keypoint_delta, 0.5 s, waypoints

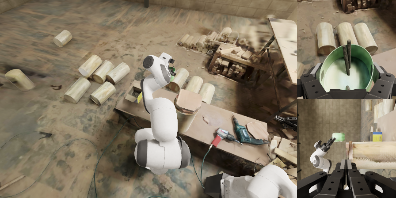R 840 787 391, -86 0 51, -1 100 -1, 1. L 151 680 727, 48 70 53, 73 1 -68, 68. Camera 1181, -1 82 58, 100 1 0

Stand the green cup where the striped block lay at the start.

R500500500500504500500495500 L728475437429501571469504488
